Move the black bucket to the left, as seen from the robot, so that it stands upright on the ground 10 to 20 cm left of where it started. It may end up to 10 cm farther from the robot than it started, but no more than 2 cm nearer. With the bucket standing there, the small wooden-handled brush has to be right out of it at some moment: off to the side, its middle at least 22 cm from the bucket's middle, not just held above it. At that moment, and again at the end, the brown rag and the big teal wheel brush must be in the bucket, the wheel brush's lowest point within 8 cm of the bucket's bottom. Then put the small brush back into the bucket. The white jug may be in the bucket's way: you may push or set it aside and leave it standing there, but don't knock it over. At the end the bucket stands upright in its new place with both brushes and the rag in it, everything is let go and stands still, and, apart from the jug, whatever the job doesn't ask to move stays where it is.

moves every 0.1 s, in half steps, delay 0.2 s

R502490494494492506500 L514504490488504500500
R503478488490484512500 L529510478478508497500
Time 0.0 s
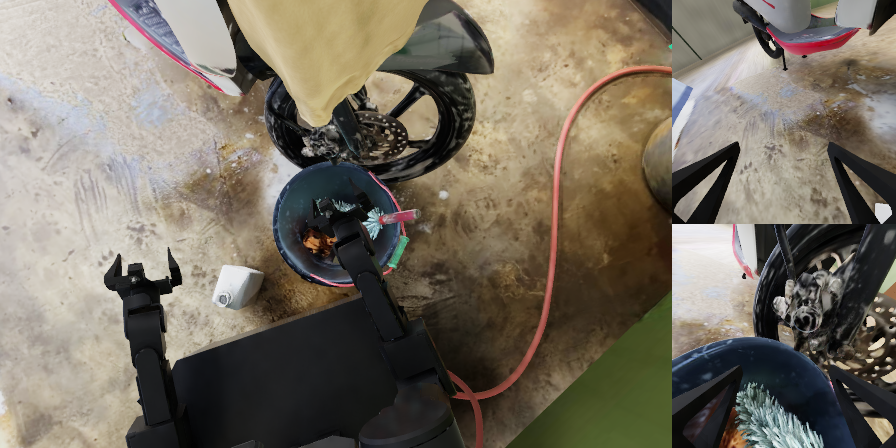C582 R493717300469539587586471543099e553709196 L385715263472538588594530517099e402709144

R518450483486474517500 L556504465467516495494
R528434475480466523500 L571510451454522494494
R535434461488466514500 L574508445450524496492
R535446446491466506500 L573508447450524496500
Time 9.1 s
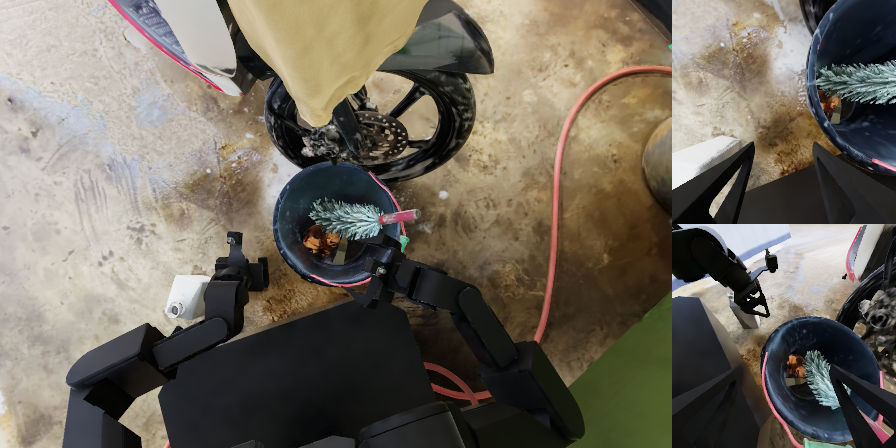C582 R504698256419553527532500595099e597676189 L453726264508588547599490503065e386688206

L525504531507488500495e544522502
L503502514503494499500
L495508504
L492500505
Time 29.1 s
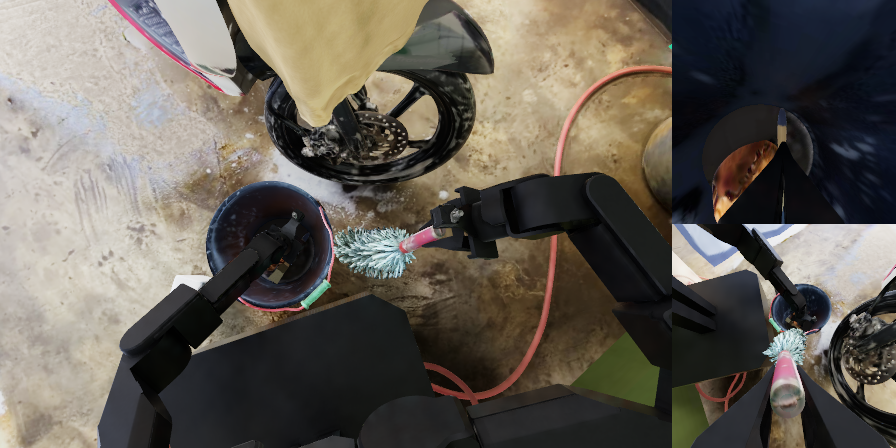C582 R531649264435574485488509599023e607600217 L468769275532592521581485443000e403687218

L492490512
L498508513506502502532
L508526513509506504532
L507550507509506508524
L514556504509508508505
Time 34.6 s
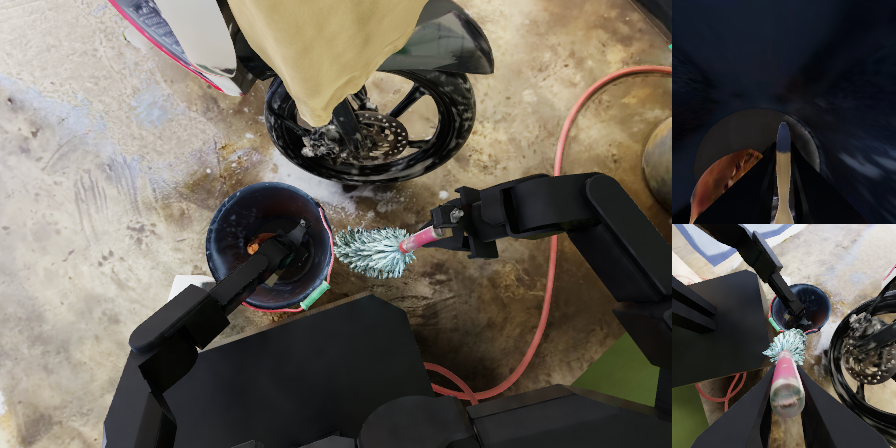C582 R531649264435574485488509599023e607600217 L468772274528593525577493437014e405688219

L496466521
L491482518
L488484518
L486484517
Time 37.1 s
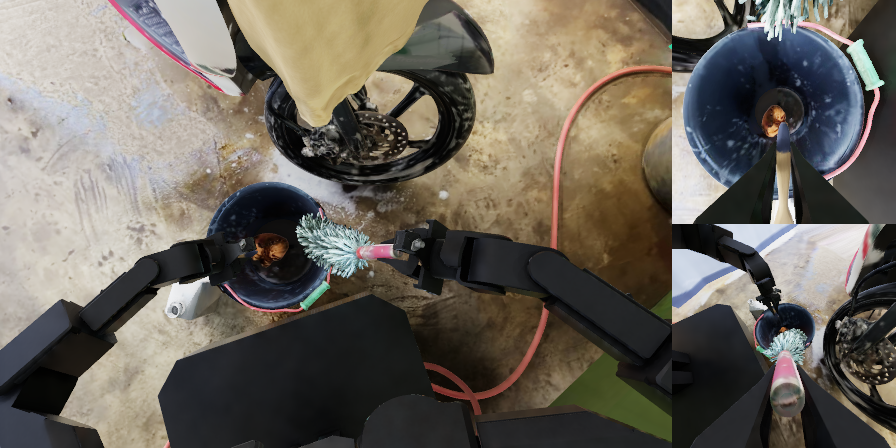C582 R512657257426564520530505595023e606595213 L441719259546588510521500402014e360659208

R447606475494492513490 L401512469508552505490
R461612494495496511490 L407512463505552503490
R475620510495500508490 L411506464506552502490
R483626527500504507490 L414498468507552500490
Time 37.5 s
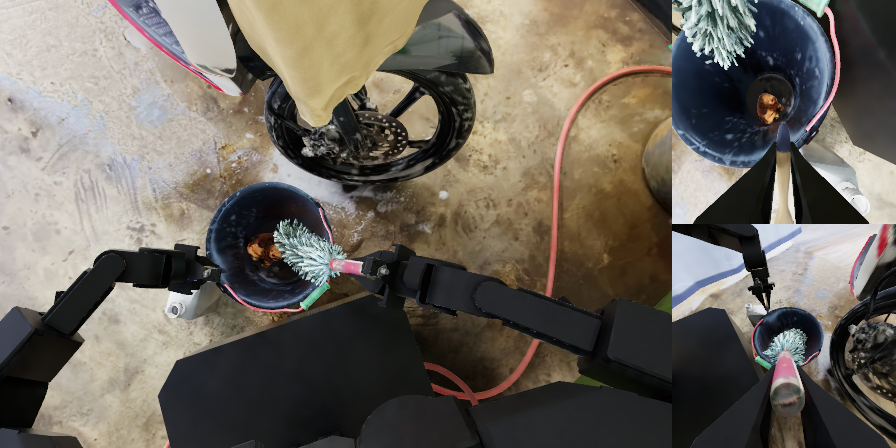C582 R501674252420557518524503597023e606613224 L422721250545589496477507403014e354651203

R485628526498504506490 L435494465505544496490
R486630522497504505490 L451496458503542499490
R486626522498504506490 L461502468504534505490
R490626520499502504490 L474504474498520503490
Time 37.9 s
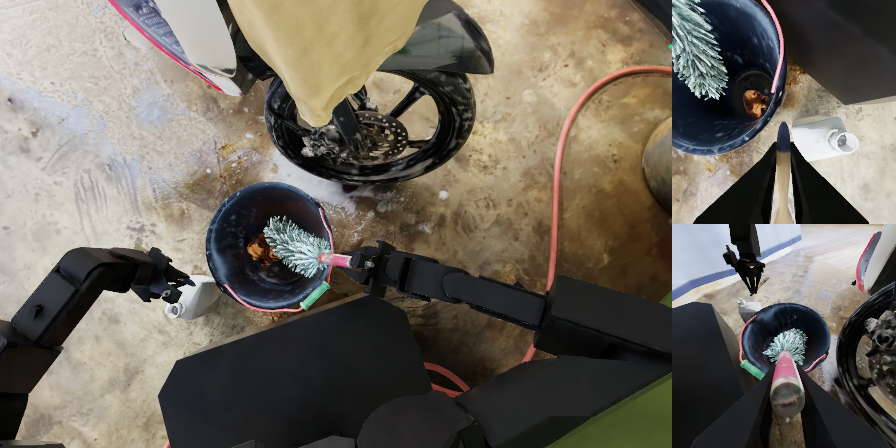C582 R497697258417551521525501597023e603636231 L406721246543589487446514417014e350646200

R497602512499502502490 L488508482499510502490
R503580507 L495508490
R504556498498502499490 L497506493
R501546496 L499506494
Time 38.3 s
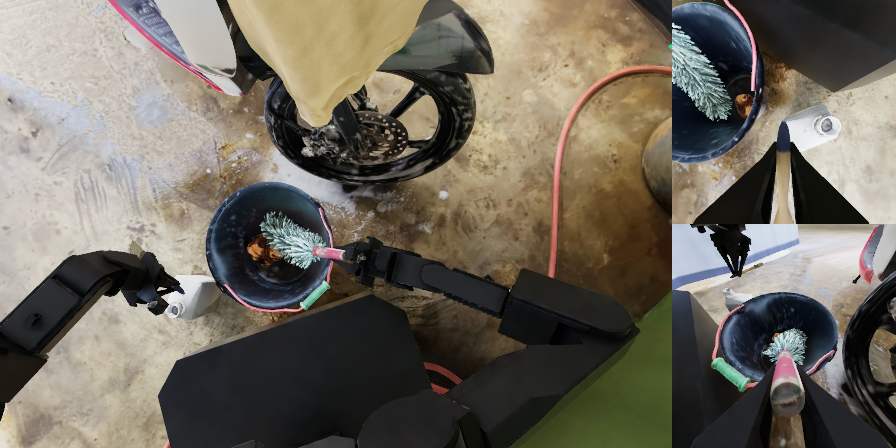C582 R494715262415548522525500597023e599651233 L403720243542589484439514422014e348640200

R500534493 L499506494
R501526491497500501490 L499506494
R502514489499498502536 L499506494
R502512489498498499536 L499504494
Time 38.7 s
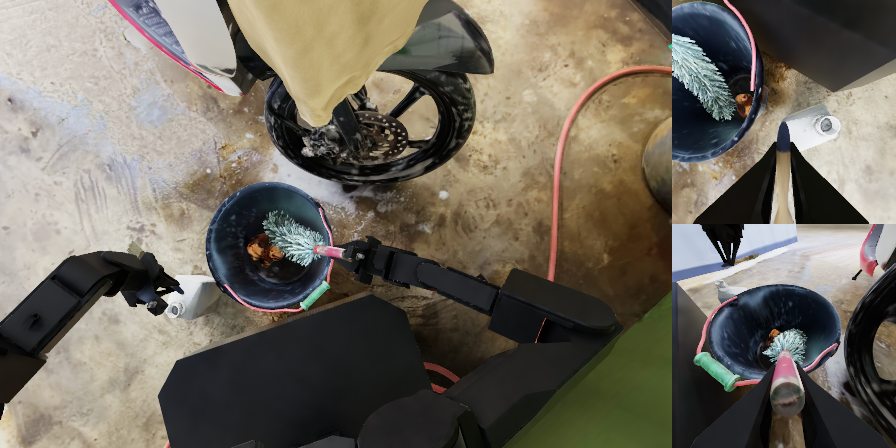C582 R494720263415547523526500597023e597655233 L403721243541590484439514422014e348640200

R503510488497500498530 L499504497
R502510489497500498510 L499504497
R503510488
R502508489
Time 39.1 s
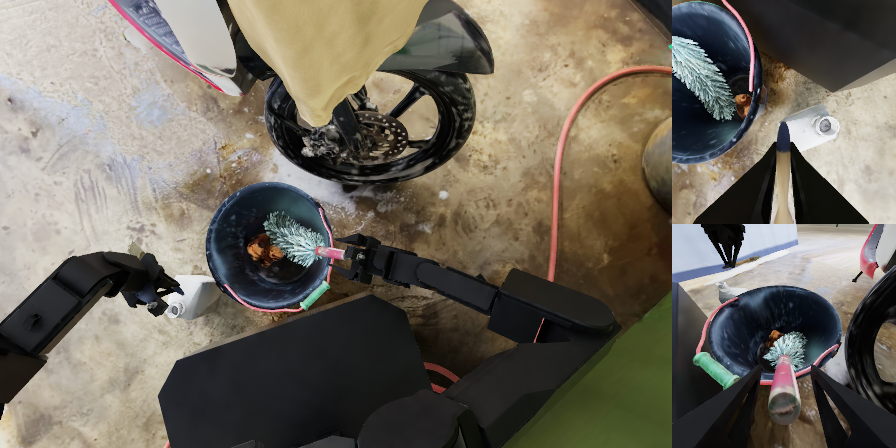C582 R494720263414546523526500597057e597656233 L403721243541590483439513422014e348640200

R502508489
R500504493
R499502494
R501500496
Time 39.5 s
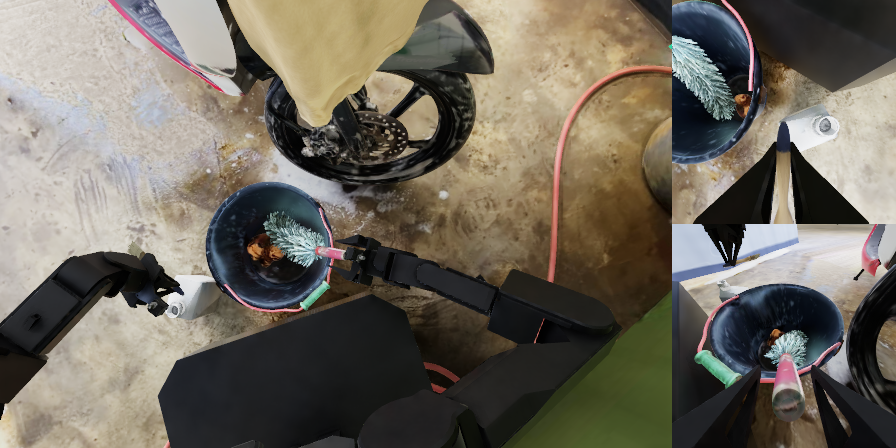C582 R494721262415547522526501597057e597656233 L403721243541590483439513422014e348640200

hold
hold
hold
hold
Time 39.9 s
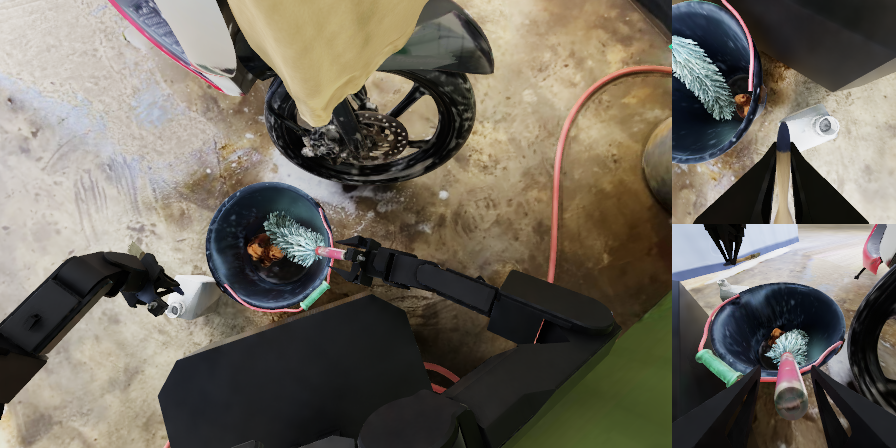C582 R494722262415547522526501597057e598655232 L403721243541590483439513422014e349641200

R518484495 L533498505
R537468491 L566498509499498497490
R558448485 L622494515499500487490
R571436489 L653494521500502486490
R564434489 L659492523502502487490
R556436487 L652492523500500488490
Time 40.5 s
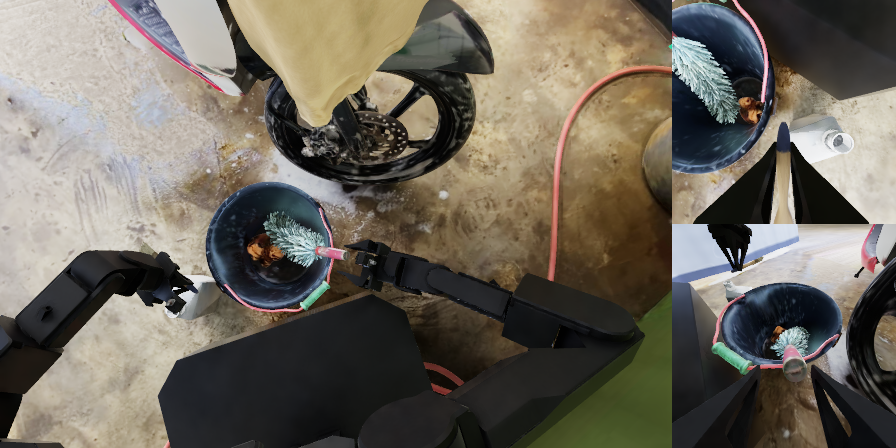C582 R503716259415548522526503597057e601645231 L418721245542590484442513420014e354648205

R539454487 L646494526500498488490e572542566
R529466493 L644496525499498487490e574522573
R511480498 L614514519499500494490
R503486499 L599522524500498493490
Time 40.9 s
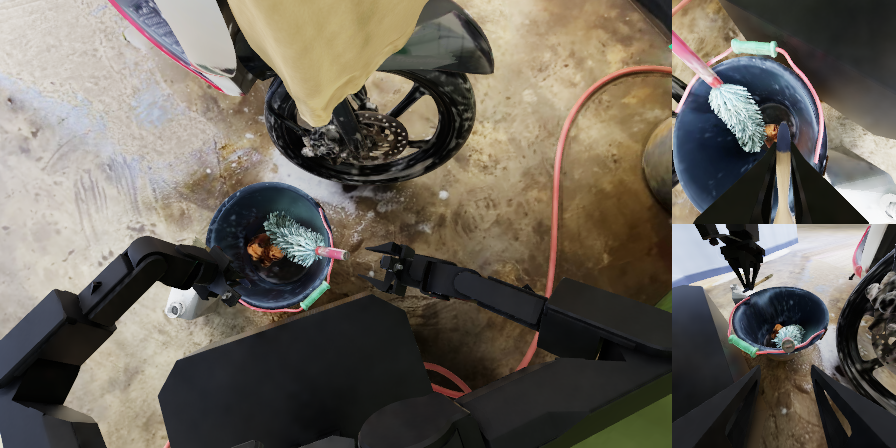C582 R512708257415548522526502597057e605631229 L450721248549586485444518419014e368660216

R501488503 L571550513
R499488502 L552578501
R501488503 L530598494493500500490e546538511
R499488502 L518604498
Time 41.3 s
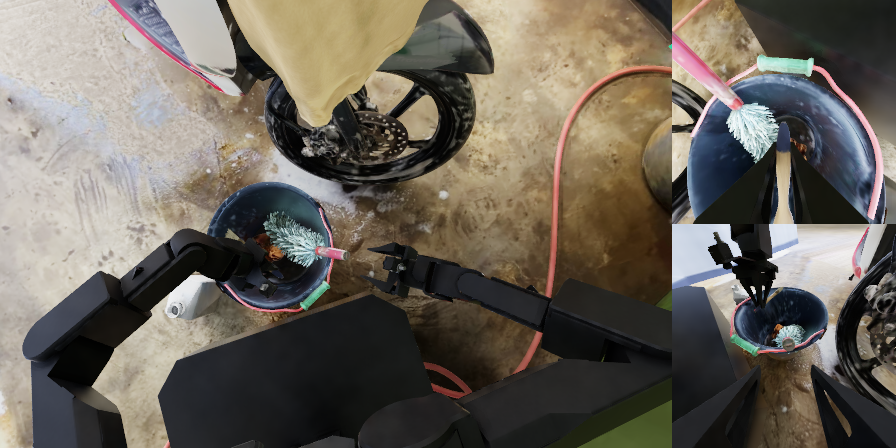C582 R512707257415548522526502597057e605630229 L461729252551585487445520419014e378664222

R502492501 L512604496
R502496501 L512602493
L513596492
L510590495
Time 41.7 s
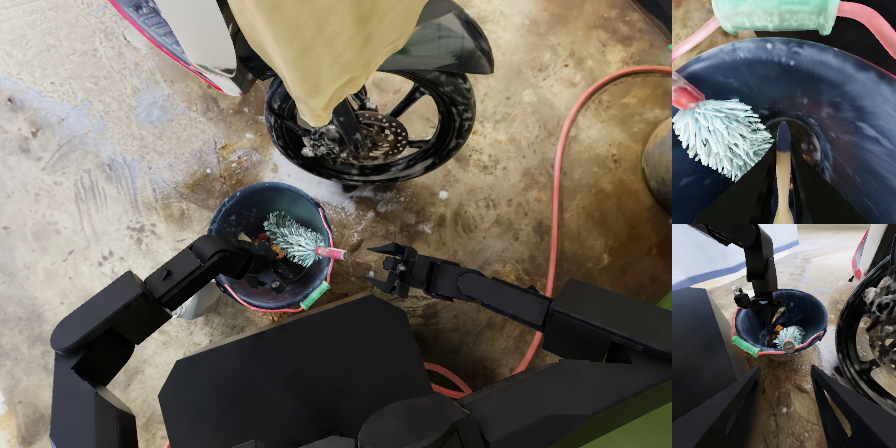C582 R512706257415548521525502597057e605629229 L462748253551585487445520419014e385670224

L509580494
L507574493
L509558494
L510548495
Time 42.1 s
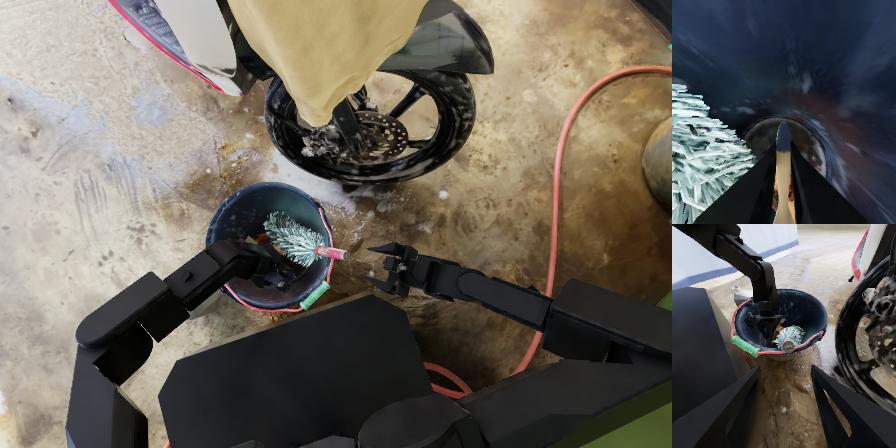C582 R512706257415548522525501597057e605629229 L462764253551585486445520419014e392675224

L513530499
L514520497
L512512496
L513508492
